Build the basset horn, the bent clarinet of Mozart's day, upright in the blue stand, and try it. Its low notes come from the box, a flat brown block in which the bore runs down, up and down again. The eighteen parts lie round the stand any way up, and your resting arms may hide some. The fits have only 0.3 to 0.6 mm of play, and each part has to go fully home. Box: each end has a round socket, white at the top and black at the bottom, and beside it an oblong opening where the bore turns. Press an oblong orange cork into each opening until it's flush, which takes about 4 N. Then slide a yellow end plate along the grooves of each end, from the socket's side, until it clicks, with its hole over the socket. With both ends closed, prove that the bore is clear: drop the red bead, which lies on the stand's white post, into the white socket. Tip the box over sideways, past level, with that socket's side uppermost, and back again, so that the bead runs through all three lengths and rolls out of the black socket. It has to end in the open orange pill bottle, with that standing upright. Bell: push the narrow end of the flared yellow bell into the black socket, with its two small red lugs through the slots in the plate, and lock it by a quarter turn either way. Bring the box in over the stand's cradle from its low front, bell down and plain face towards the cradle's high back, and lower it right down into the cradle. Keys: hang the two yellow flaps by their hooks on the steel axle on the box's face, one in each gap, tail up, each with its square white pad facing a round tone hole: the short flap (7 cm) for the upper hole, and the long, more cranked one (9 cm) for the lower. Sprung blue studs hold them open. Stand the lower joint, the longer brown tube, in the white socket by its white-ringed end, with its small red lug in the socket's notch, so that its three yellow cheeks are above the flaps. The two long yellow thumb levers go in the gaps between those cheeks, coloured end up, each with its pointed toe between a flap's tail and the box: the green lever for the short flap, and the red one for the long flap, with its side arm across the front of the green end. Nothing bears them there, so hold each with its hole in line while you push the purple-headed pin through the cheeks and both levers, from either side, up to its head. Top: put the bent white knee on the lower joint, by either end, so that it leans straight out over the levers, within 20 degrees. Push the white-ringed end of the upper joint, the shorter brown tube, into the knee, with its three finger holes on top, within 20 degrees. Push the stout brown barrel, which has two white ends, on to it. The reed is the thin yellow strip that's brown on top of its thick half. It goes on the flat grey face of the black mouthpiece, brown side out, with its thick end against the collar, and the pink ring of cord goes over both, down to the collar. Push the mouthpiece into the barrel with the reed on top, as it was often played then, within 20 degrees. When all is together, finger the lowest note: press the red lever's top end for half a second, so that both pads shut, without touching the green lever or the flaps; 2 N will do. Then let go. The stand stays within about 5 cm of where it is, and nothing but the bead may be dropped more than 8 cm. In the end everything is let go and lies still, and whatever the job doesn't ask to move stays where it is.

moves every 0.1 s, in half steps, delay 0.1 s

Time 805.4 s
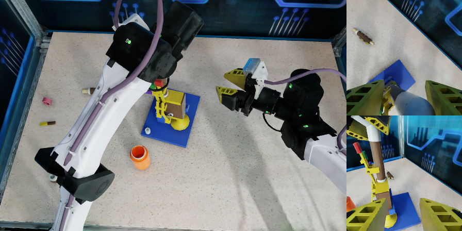C565 R535644345417517552553499585039 L493632352485577561577470557051

L506496499507504505511
L513492498513508509506
L521484503520510510500
L522480500522510514500
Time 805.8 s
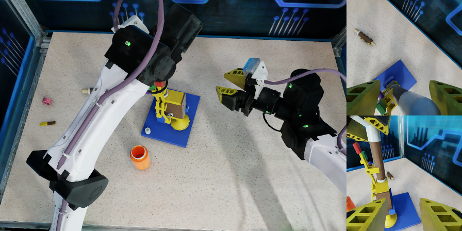C565 R535644345417517552553499585039 L492632351484576562578471556061

L524474499524512513500
L523464493529512515500
L518454487534514515500
L520444482541514516500
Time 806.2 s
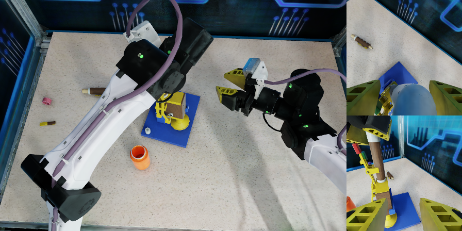C565 R535644345417517552553499585039 L496634350482571568583475549061

L519432480546516513500
L516422474550514511500
L513418472549512510500
L512418465549510510500
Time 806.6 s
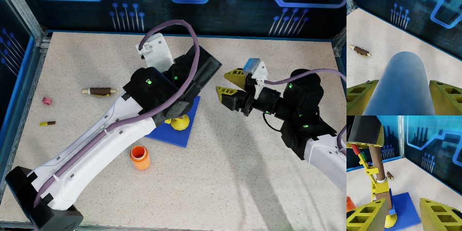C565 R535644345417517552553499585039 L499635346483561577590479537061

L512422461546510509500
L508428456544508508500
L504430458540506505500
L501432462537502502500
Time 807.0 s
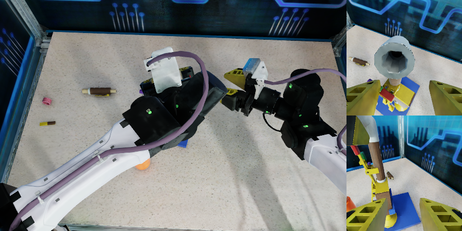C565 R535644345417517552553499585039 L502632339485547587595482526061

L500434467530500499500
L497440470528500498500
L491446473523498498500
L491450473521498497500
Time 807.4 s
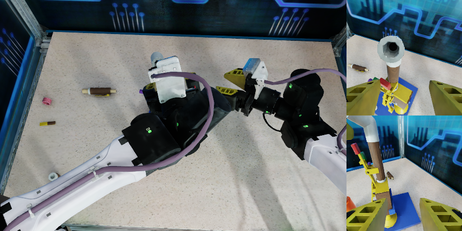C565 R535644345417517552553499585039 L503629335486538591596482522061

L493450472519500498500
L492452470518500496500
L490456474516500497500
L489456481515498495500
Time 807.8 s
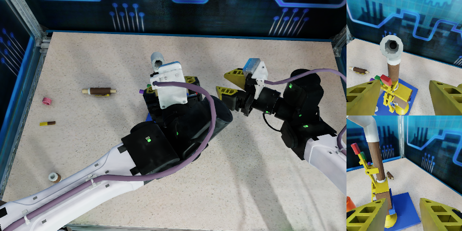C565 R535644345417517552553499585039 L504627333487535593597483520061

L489458486513498494500
L489462486513498494500
L489464486511498495500
L490464485511498495500
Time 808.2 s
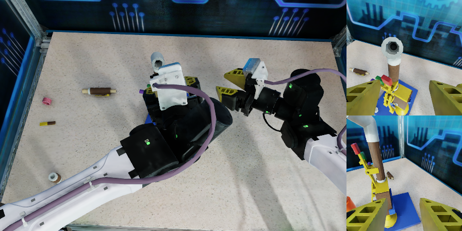C565 R535644345417517552553499585039 L504626332487533594597483520061

L492466488510498493500
L493476495506498495500
L497492499
hold
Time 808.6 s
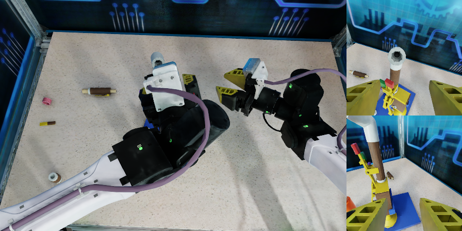C565 R535644345417517552553499585039 L503621331487529595596479519061

L503506501
L503506501
L503506501
L503506501
L503506501
L503506501
L503504501
L503504501
L503504501
L480502481496500500500
L457498461493498499500
L453496458493498499500
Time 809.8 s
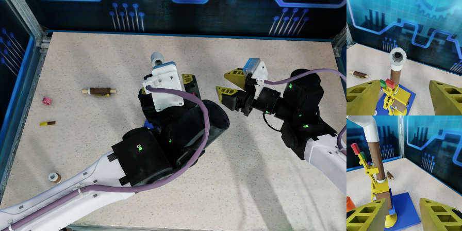C565 R535644345417517552553499585039 L502622330487529595596480520061

L431498467483496493500
L414506479473494491500
L416518487469496491500
L412526492461494488500
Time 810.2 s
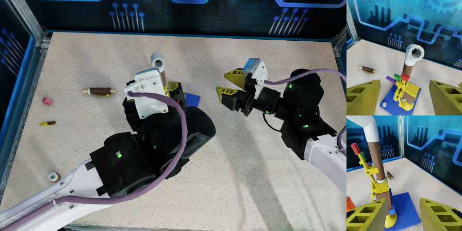C565 R535644345417517552553499585039 L494622326486536592596481522061

L416530492456492483500
L424536494452490479500
L432540497451488477500
L445544500450486475500
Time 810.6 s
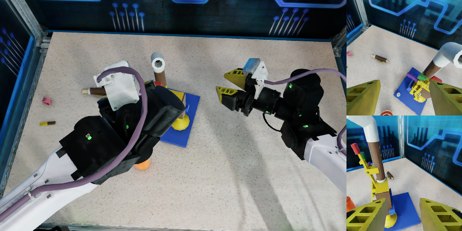C565 R535644345417517552553499585039 L480627327482554582593482533061

L455550504450484475500
L467560509448482476500
L469566510448480476500
L469562510449480473500
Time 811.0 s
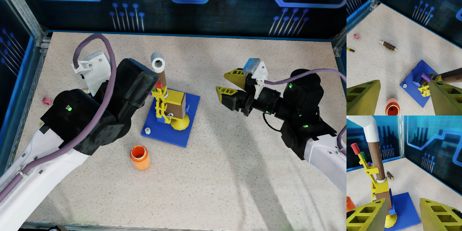C565 R535644345417517552553499585039 L472633330480572567587482546061

L469556508452478470500
L470552508456476468500
L472552507456474468500
L475552508458474467500
